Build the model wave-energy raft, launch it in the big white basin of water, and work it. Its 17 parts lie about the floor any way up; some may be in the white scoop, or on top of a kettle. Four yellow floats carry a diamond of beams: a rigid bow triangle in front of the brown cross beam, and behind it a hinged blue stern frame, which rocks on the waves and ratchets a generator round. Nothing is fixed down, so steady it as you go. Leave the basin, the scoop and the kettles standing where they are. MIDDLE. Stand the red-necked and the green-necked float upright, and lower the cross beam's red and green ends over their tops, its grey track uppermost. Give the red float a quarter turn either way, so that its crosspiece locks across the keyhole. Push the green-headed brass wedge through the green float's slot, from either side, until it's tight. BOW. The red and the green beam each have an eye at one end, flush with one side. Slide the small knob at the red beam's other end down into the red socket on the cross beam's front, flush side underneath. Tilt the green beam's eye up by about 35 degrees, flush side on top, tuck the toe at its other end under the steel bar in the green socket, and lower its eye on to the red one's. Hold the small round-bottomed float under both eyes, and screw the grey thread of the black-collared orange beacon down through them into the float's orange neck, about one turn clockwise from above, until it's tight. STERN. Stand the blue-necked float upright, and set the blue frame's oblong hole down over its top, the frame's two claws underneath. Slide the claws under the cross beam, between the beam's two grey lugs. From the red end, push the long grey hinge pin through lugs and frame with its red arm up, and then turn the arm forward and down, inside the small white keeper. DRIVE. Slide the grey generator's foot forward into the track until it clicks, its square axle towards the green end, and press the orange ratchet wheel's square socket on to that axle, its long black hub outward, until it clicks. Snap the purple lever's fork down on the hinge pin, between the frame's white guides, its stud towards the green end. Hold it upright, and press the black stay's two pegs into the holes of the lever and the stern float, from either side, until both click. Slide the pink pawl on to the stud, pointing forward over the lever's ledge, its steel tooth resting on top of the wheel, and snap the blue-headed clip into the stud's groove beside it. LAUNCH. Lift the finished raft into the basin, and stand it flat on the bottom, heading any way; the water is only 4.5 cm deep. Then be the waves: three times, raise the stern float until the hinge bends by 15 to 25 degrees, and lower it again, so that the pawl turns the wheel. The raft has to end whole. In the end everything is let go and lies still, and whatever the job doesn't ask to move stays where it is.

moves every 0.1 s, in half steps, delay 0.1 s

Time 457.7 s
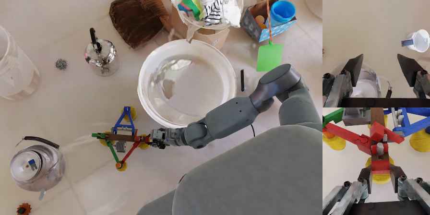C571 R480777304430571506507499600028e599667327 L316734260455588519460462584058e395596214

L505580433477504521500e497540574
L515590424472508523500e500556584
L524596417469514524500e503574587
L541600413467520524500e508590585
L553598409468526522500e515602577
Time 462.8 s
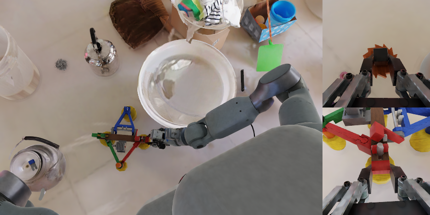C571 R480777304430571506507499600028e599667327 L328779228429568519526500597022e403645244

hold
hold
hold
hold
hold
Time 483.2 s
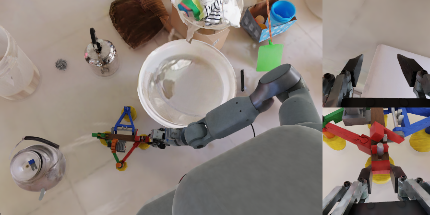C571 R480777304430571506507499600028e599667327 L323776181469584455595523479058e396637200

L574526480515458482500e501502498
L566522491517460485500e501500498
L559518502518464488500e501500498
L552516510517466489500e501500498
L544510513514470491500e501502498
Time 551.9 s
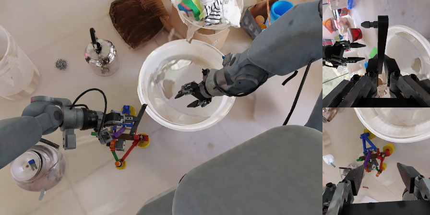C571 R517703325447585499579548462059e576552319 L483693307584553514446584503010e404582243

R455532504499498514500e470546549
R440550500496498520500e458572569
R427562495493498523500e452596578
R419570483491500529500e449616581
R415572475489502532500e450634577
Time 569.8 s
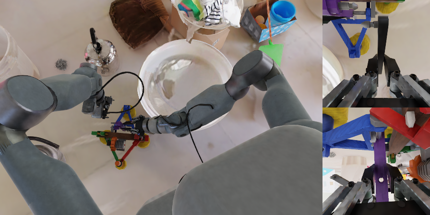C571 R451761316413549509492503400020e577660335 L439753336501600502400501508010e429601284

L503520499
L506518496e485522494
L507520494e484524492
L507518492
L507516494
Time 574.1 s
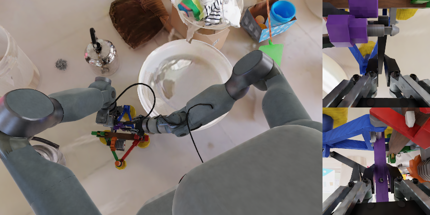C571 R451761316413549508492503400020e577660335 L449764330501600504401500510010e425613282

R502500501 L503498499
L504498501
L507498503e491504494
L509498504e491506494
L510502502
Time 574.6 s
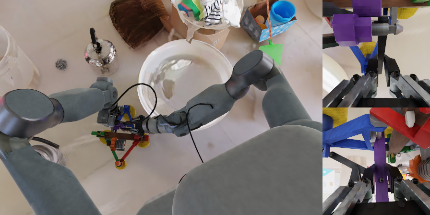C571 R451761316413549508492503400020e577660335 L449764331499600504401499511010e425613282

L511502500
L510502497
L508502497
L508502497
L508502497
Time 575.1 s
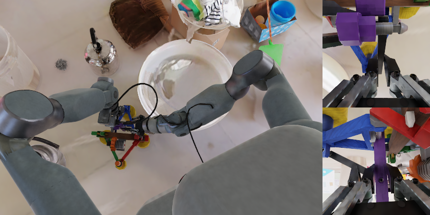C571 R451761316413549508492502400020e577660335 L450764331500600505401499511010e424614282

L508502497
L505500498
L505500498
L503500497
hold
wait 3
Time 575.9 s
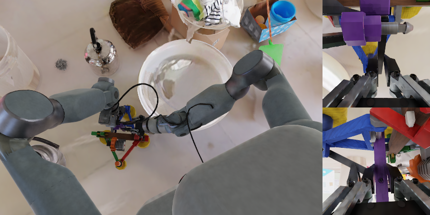C571 R451761316413549508492502400020e577660335 L451764330500600505401500511010e424614281

L501500498503502499491
R500500500502500501490
R498500499504500500490 L497498497504500500491
R498500499506500500490 L497498497506500500491
L501498496
L506498496
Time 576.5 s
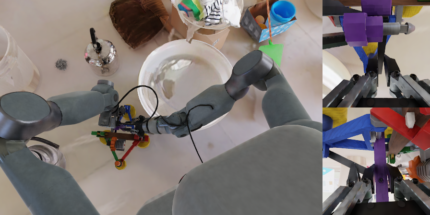C571 R451761315413549509493505400020e577660335 L451764330501600508401500511010e423613280

L508498497e492506493
L512500496e492508493
L517500496
L519500497
L521498495
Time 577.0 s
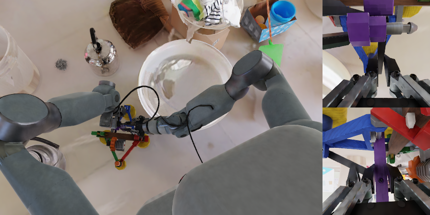C571 R451761315413549509493505400020e577660335 L452764330499600508401498511010e422614280

L521500495
L514500497
L511500498
L511500498
L513500499
L513500499
L511500498
L511500498
L511500498
L511500498
L513500499
L511500498
L511500498
L511500498
L515500495501502496491
L517500494502504494491
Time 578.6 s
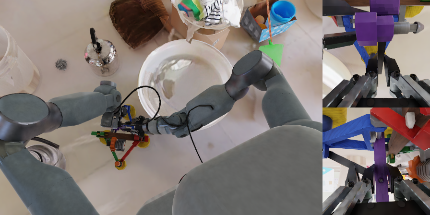C571 R451761315413549509493505400020e577660335 L453764330499600509401498511010e422614280

L520500493502504494491
L521500491502504494491
L519500490502502494491
L519500490e492504493
L519500490
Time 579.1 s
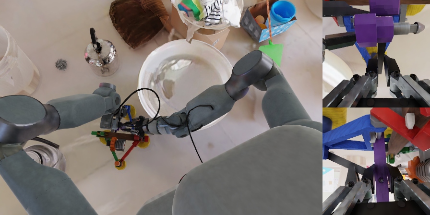C571 R451761315413549509493505400020e577660335 L453764330501599511401500512010e421614279

L518500492
L518500492
L518502492
L518502492
L518500492
L518500492
L518500492
L518500492
L518502492
L518502492
L521500491
L521500491501502496491
L523498490
L525498491502502494491
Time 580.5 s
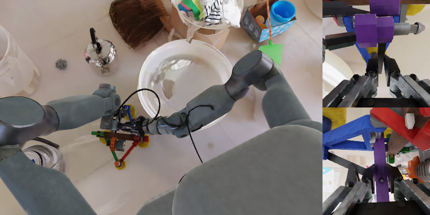C571 R451761315413549509493505400020e577660335 L453763330501599512401499512009e420614278

R499500504 L525498491502502494491
R499500504 L523500492
R500500506 L521500491
R500500506 L521500491
R499500504 L521500491
R499500504 L521500491
R498500506 L521500491
R500500506 L520500493
R500500506 L518500492
R498500506 L519500490
R498500506 L521500491
R498500506 L520500493
R500500506 L520500493
R500500506498502499490 L517502494495502496491
R500500506496502500490 L514504497491502496491
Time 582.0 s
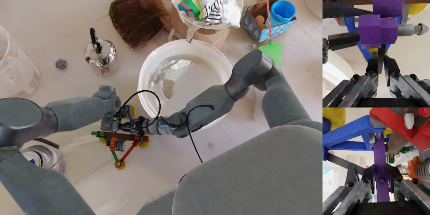C571 R451761315413549508493504400020e577660335 L454763330501599513401500512009e420614278

R500500506493500502490 L513504501490502498491
R501502509493500502490 L510504502493502497491
R501502509494502500490 L507504503493502497491
R501502509494502500490 L505506504492500499491
R501502509493500502490 L502506507492500499491
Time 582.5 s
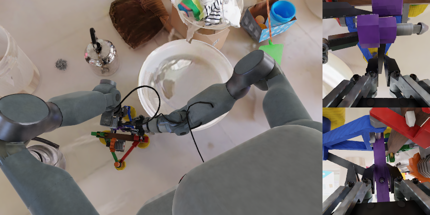C571 R451761315413549505492497400020e578660335 L454764330501600505401501513009e423615280

R502502507 L502504507494500498491
R500502504 L502502505
R500502504 L503502503
R500500504 L503502503
R500500504 L503502503
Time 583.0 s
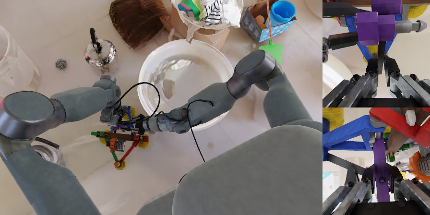C571 R451761316413549504493495400020e579660335 L454764330502600502401502513009e424616282

R500502504 L503502503
R500502504 L501502503
R500500504
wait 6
L502502501500500500514
L502502501500500500511
L502502501500500500508
L496498505
L494498504
L494498504
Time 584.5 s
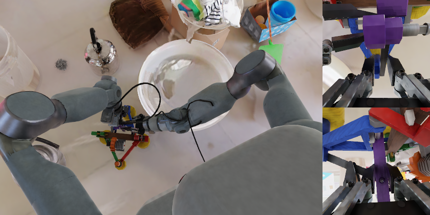C571 R451761316413549504493495400020e579660335 L455765330503600501401503513019e424616282

L494498504
L495486502
L495474502
L496468499
L499470497
L499470497
L499480497
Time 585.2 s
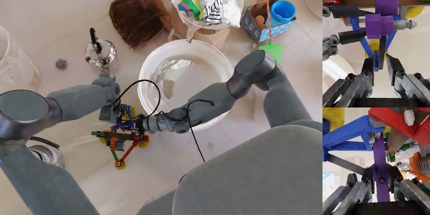C571 R451761316413549504493495400020e579660335 L455758330503600502401502513019e424611281

L496484499500500500522e506478502
L497484497500500500522e507478503
L496482500501502503534
L499482497499502502523
L499490497500500500514
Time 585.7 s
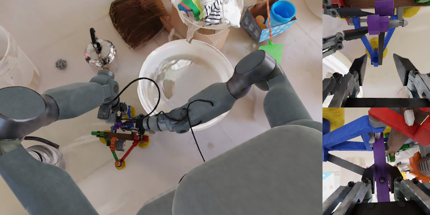C571 R451761316413549504493495400020e579660335 L454755331502600502401502513050e424607280

L499496497
hold
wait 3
R501502503
R500502504
R502504507
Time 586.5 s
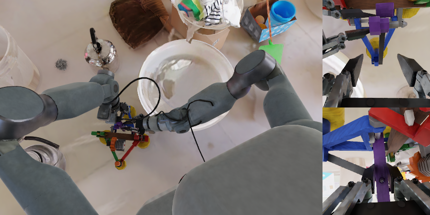C571 R451761316413549504493495400020e579660335 L454754330503600502401502513058e424606280

R503504510
R503504510
R503504510
R503504510
R503504508
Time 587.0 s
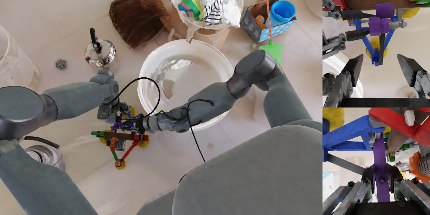C571 R451761316412548503493495400020e579660335 L454754330502600502401502513058e424606280

R503504508
R503504508
R503504508
R503504508
R503504508
R503504508
R503504508
R503504508
R503504508
R500502504
R500500500
R500500500499502497514
R500500500498502499511
R500500500500500500509
R498498495
R497496492
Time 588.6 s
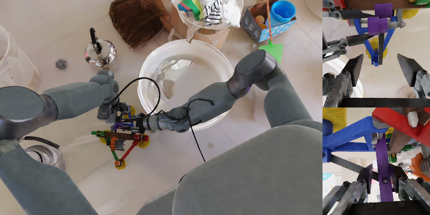C571 R451761317413549505492495400030e579659336 L454754330502600502401502513058e424606280

R497496492
R498498495
R513488494
R526482493
R530482495
R524486494
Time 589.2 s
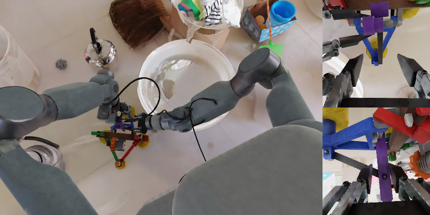C571 R455759317413549505492495400030e582658336 L454754330502600502401502513058e424606280

R519486495
R511492494
R509494495498500499520
R509494495500500500520
R512494496500500500514
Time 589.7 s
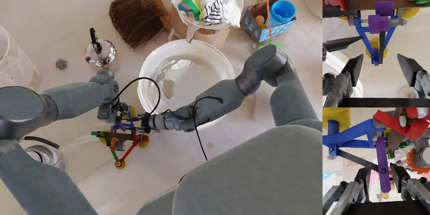C571 R458757317413549505492495400045e586656337 L454754330502600502401502513058e424606280

R511496494
R510494495
R509494495
R508494497
R504496495
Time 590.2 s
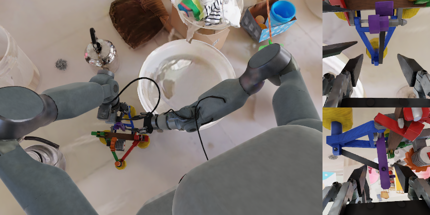C571 R461756317413549505492495400049e588654337 L454754330502600502401502513058e424606280

hold
R500500496
hold
L478498502499496502500e495496496
L420490501502484505500e478486479
L340476498506468511500e454472452
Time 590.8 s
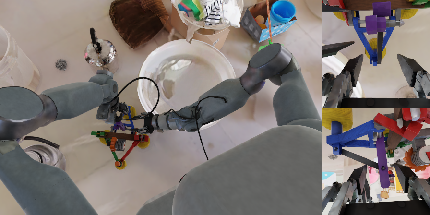C571 R461755317413549505492495400049e588654337 L449753330501600503400501509058e420604276

L268464484511452515500e435462425
L217452456512440518500e425456400
L186442414514430518500e422456375
L306462437508456512500e454474420
L312464405508454512500e458478409
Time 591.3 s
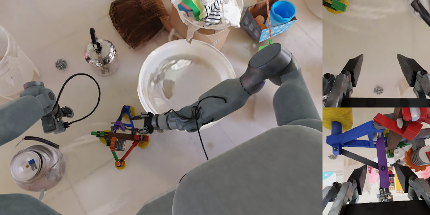C571 R461755317413549505492495400049e588654337 L391743319486599509407490465058e406596257

L279458351515436510500e450478371
L319472371509450510500e461488397
L352484352508450507500e473498399
L349490310514436503500e473504367
L381502333507452505500e481510396
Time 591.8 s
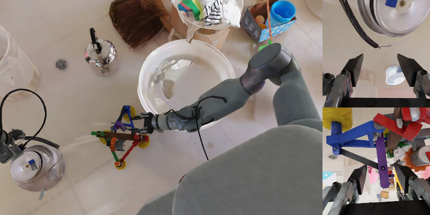C571 R461755317413549505492495400049e588654337 L342736280474596509439491421058e397594229

L420514342506456502500e490516406
L433522326513448499500e495524386
L439552266508440497500e497540370
L477556311506450496500e504540396
L495544376507464498500e507532428
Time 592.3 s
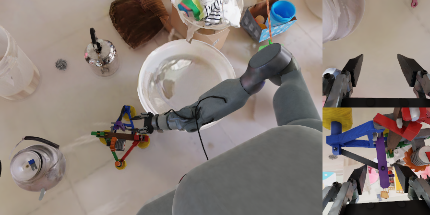C571 R461755316413549505492495400049e588654337 L328746235473596503478497402058e395600202

L501528427504480500500e506520457
L499510474503494499500e502508484
L496498500
L497496503
hold
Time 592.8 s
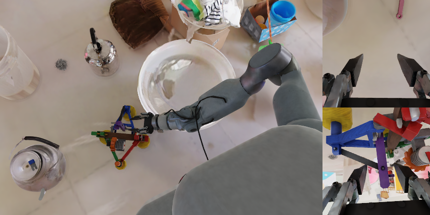C571 R461755316413549505492495400049e588654337 L328749225473596503487499401058e396604194

hold
hold
L498502499e499502504
L498510493e497504512
L500522485497498501500e495508519
L500534478e492514527
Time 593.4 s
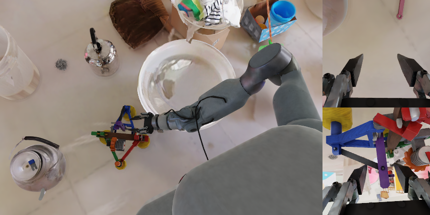C571 R461755316413549505492495400049e588654337 L328751224473596503487499401058e395605196

L503546475e491522533
L505556465e490530537
L509564461e492538538
L515570456e492544536
L520574454e494550532
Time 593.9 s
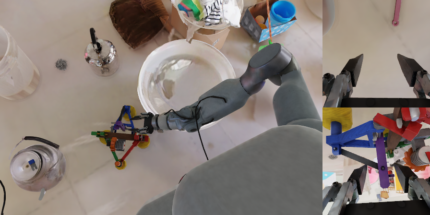C571 R461755316413549505492495400049e588654337 L330765218473596503487500401058e393612204

L528574451e497554529
L530570450e499554523
L532564452e502552516
L528556455e503546510
L522542466e504536506
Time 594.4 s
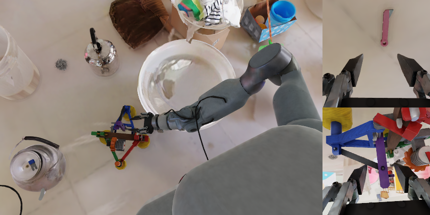C571 R461755316413549505492495400049e588654337 L337781208473596502487499401058e393623209

L515524478e503522503
L504510491e501510503
hold
hold
hold
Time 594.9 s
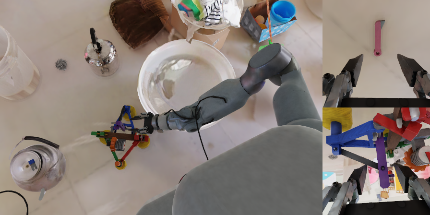C571 R461755316413549505492495400049e588654337 L339785204473596502487498401058e393628210

hold
L497512503503502499484
L492522503503502499484
L492528499498500499488
L493524497
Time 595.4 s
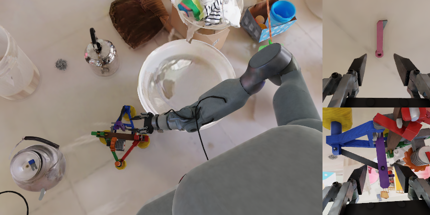C571 R461755316413549505492495400049e588654337 L338789205473596503487499401044e394632212

L494524500500500500487
L493526497500500500488
L492528499500502500491
L492524499
L493524497
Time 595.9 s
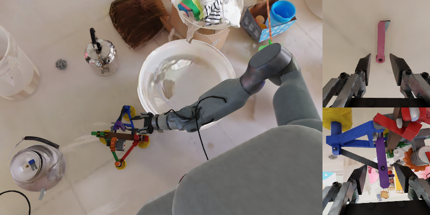C571 R461755316413549505492495400049e588654337 L337795206473596504486500401032e396640215

L493524497
L494524500
L492520499
L492516499
L496508499498500499468
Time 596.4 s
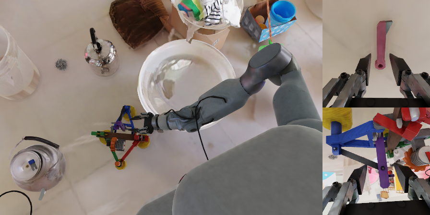C571 R461755316413549505492495400049e588654337 L335800206473596503486500401032e398647216

L499502497498500499468
L498500499500500500480
L500500500500500500488
L501502498500498500488
L501502498500498500488
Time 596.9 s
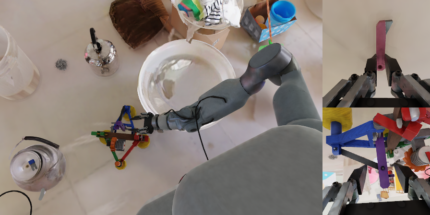C571 R461755316413549505492495400049e588654337 L335801205473596503487499401013e398647216

L502488501
L502476501
L498468499
L499470497
L501470498
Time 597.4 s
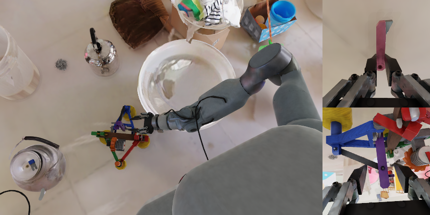C571 R461755316413549505492495400049e588654337 L335796206473596503487499401013e397643216

L501472498
L501482498
L500494500
hold
hold
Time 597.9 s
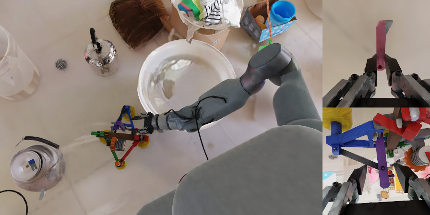C571 R461755316413549505492495400049e591654337 L335792206474596503487500401013e395637214

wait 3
R507492498495504502500e513500499
R527472498481516505500e547500490
R555446502463532511500e592496478
R575416510450544517500e628488464
R588392517447550520500e644476449
R592372529450554523500e646462439
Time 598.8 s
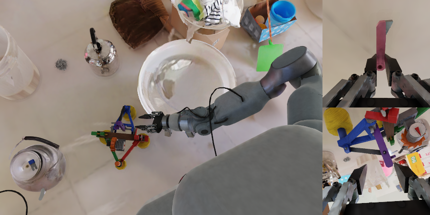C571 R475740320411543516466462414049e610651330 L335792206473596503487499401013e395637214

R592368534456552524500e634450432
R584378533466544521500e614446435
R567400526476534517500e586450445
R542434514485520511500e551466464
R517472505494508504500e521484485
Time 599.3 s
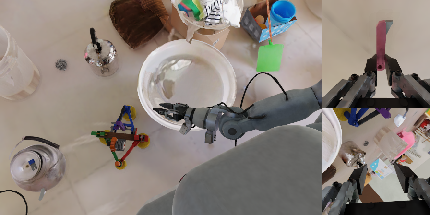C571 R493716327414537535449436443049e635642318 L335792206473596503487499401013e395637214

R505492504
hold
hold
R503500503
R503500503
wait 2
L499496504e498494499
L494482515498498499490e496480494
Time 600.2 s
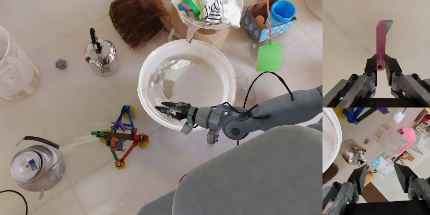C571 R495714328414536536449434445049e637640316 L335792205473596503487499401013e395636214

L492464531499496497490e491458486
L493446557501494496490e490442477
L498432572501492496490e492432467
L501422591502494494490e495430457
L503412602504498495490e500436446
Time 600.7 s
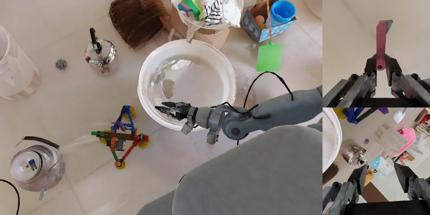C571 R495714328414536536449434445049e637640316 L333780213475597498492495400013e393625208

L501404608507502498490e504444439
L502402606509506499490e509456439
L499406601508508501490e512470442
L495414588507506505490e511482451
L496430569507506505490e511490461
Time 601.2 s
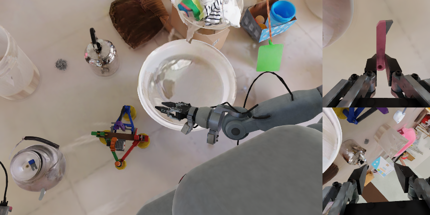C571 R495714328414536536449434445049e637640316 L331755235474597500489497401013e395614194

L501454548506504502490e507494477
L502480522e504498491
L503496510
hold
hold
